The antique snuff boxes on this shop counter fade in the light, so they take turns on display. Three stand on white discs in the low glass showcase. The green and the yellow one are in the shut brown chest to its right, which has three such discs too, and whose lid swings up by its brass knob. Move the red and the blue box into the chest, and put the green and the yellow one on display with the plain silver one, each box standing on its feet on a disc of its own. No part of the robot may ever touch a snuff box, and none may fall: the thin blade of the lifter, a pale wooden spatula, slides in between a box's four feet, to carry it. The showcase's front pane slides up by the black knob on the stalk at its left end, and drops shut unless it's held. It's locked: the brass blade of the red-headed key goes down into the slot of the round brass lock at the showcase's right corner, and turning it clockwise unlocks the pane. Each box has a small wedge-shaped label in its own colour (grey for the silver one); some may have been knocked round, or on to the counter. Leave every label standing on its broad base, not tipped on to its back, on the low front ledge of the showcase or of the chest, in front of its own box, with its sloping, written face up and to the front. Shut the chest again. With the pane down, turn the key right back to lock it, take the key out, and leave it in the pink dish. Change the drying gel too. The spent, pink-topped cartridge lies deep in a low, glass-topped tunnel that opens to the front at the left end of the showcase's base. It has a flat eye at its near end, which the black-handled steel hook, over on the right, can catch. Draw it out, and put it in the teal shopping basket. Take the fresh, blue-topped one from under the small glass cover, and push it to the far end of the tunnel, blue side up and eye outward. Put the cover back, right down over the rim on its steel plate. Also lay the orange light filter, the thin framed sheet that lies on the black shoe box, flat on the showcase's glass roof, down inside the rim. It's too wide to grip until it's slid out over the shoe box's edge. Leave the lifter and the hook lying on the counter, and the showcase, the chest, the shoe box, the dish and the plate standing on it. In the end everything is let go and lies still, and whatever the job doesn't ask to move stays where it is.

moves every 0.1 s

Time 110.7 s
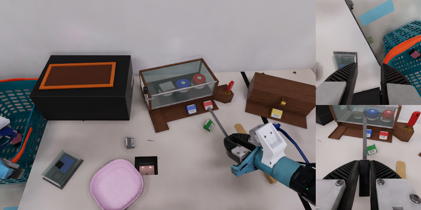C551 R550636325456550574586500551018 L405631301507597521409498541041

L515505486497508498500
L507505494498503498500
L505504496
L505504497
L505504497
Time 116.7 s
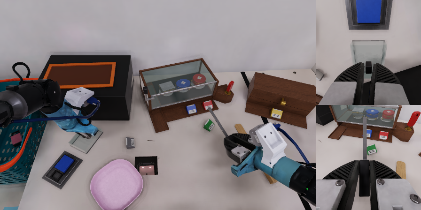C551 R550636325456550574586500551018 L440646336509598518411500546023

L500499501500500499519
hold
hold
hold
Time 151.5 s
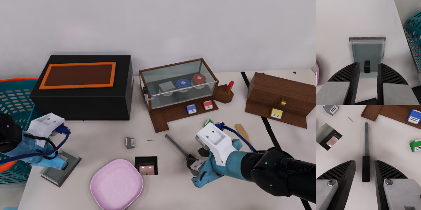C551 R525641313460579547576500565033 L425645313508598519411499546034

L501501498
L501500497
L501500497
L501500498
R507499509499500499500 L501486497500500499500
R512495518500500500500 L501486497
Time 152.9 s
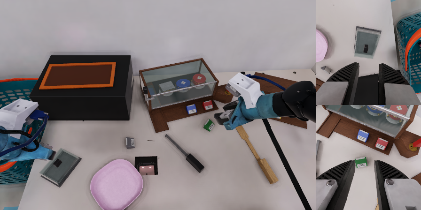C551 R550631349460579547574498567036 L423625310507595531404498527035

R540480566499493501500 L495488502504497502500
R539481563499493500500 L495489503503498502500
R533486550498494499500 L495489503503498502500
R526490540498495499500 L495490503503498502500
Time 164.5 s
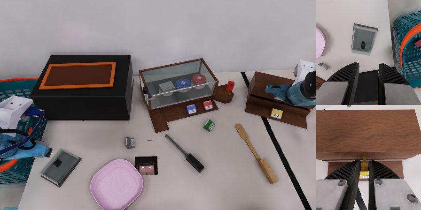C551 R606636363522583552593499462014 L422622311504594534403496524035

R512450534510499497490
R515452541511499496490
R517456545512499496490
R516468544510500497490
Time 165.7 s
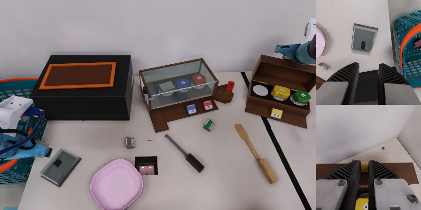C551 R620619398527568567593500463014 L422622311504594534403496524035

R504502509
R502500503
hold
hold
hold
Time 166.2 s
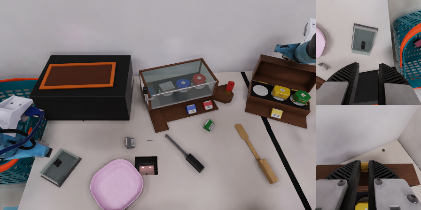C551 R620619399528568568593500463014 L422622311504594534403496524035

hold
hold
hold
hold
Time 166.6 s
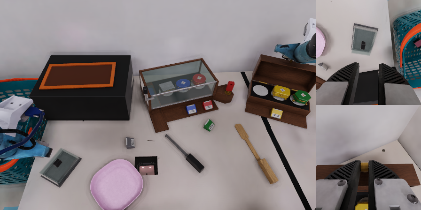C551 R620619400527568568593500463014 L422622311504594534403496524035

R501499499500500500527
R500500499500500500527
R500499499500500500521
R500499500500500500505
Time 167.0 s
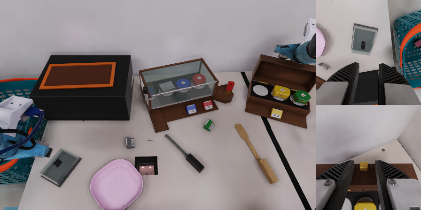C551 R621620399527569567593499463039 L422622311504594534403496524035

hold
hold
R500498501
R496489491 L516497511503500498500
R491479481 L533494522506501497500
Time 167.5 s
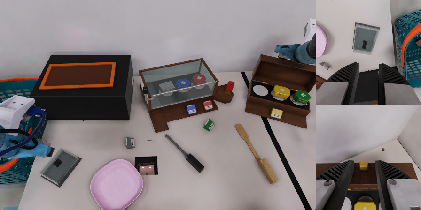C551 R620619398527569567593499463040 L425622312506593535403497525035

R489474475 L551489535510500496500
R488473475 L560487544512500496500
R491484484 L565487548513499496500
R494494491 L567488549513499496500
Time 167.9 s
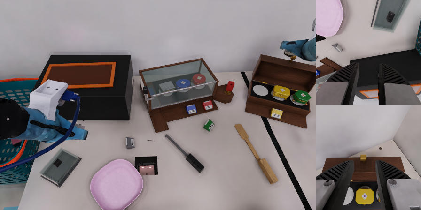C551 R618611392528568568593499463040 L445618324511588546404498526035

R496500496 L567487550514499495500
R496502497 L568487550514499495500
R496501497 L568486550514500495500
R496501498 L569486549514500495500
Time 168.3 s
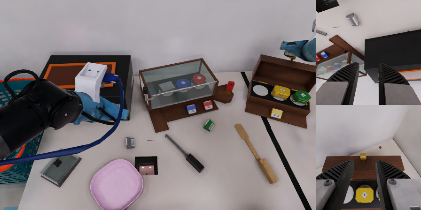C551 R618611391528568567593499463040 L468614339515580559403499526035

R497500498 L565489548513500496500
R498499500 L561493548512500496500
L542504542508500498500
L526513535505500499500
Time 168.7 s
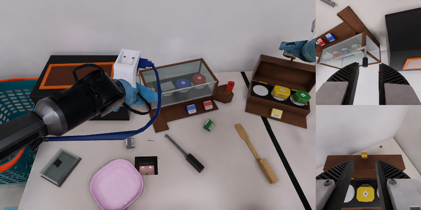C551 R618611391528569567593499463040 L486612352518572567403500526035

L513518527
L508519523
L504513516
L501506510
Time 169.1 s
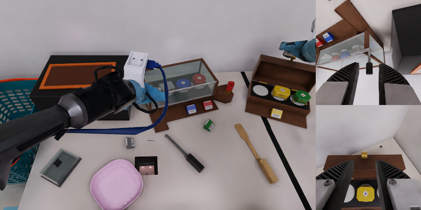C551 R617611391527569567593499463040 L489618358518571568403500526035

L500502506
L500501505
L500501504
L499502504
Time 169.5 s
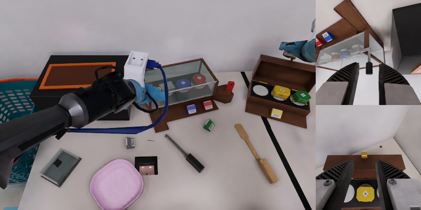C551 R618611391528569567593499463040 L489618358518571568403500526035

L499501503
L500501502
hold
hold
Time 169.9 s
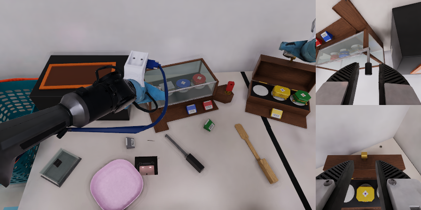C551 R618611391528569567593499463040 L489618359518571568403500526035

L500500500500500500465
L500500500500500500465
L500500500500500500478
L500500500500500500489
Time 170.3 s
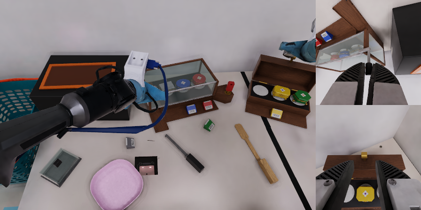C551 R618611391528569567593499463040 L489618359518571568403500526012

L500500500500500500489
L500500500500500500489
L500491500
L500483499
L500470499
L500459499
L500456499
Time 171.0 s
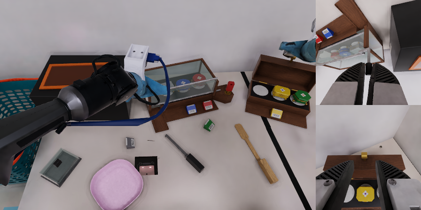C551 R618611391528569567593499463040 L489612359517572567403500525012

L500455499
L500467499
L501478499502502499490
L501486499502502499490
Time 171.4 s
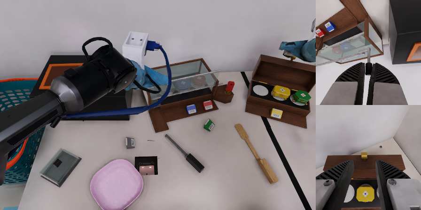C551 R618611391528569567593499463040 L489605359517573567403500525012

L501488500503502499490
L501488500503502499490
L501488500503502499490
L501489500
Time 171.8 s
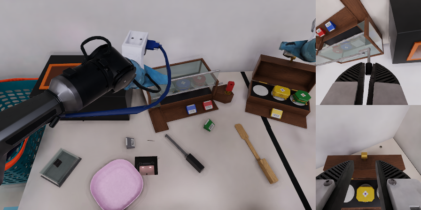C551 R618611391528569567593499463040 L489605359518572567403500525012

L501491499
L501494500
L500497500
hold
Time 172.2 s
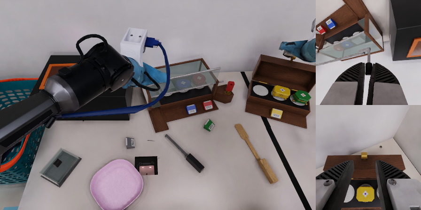C551 R618611391528569567593499463040 L489602359519571568404500526012

hold
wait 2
R493507482498497500500
R486513465496493500500
R477521447495489501500
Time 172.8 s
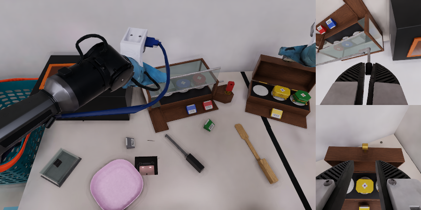C551 R614613384525571566595497468040 L489602359519571568404500526012

R471525438494486501500
R471527433494486501500
R471527431494485501500
R471527431494485501500
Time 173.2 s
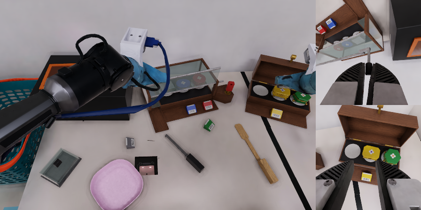C551 R603621361512576563599497485040 L489602359519571568404500526012

R471527431494485501500
R471527430494486501500
R469528429493486501500
R468529427492485502500
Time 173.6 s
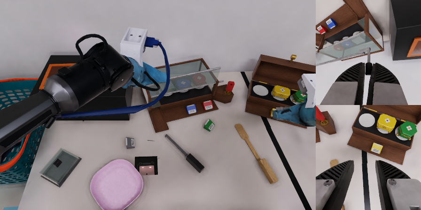C551 R593628339502580560600496501040 L489602359519571568404500526012

R467529427492485502500
R467529429492485502500
R467528431492486502500
R471524441493488503500
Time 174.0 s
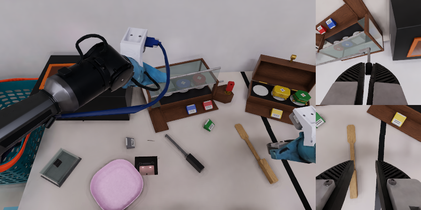C551 R583635316493585553598497518040 L489602359519571568404500526012

R475521450494490503500
R483514469496494503500
R489509484498497503500
R493505494499499503500
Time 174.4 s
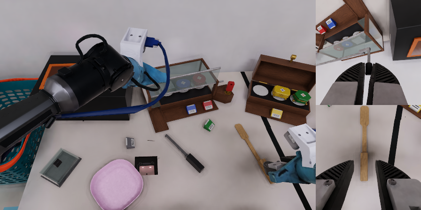C551 R579639307489586549597498525040 L489602359519571568404500526012

R495504497
R495504497499500503500
R495504497499501503500
R495504498
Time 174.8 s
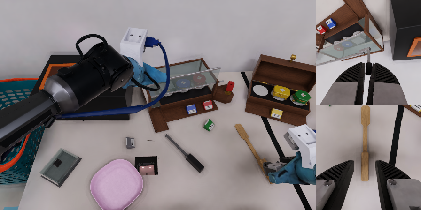C551 R578639306488586549597499525040 L489602359519571568404500526012

R497503499
R498501500
hold
hold
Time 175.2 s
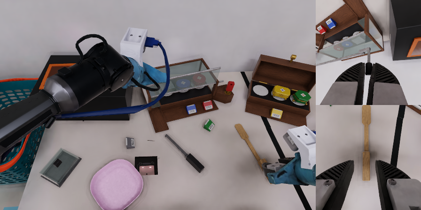C551 R578639306488586549597500525040 L489602359519571568404500526012

R499509503
R499518506
R499526510
R501529512
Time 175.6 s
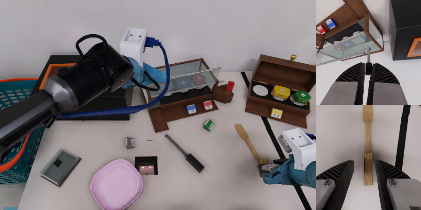C551 R576645308486586549597502524040 L489602359519571568404500526012

R502525512
R503521510
R503512507
R503506504
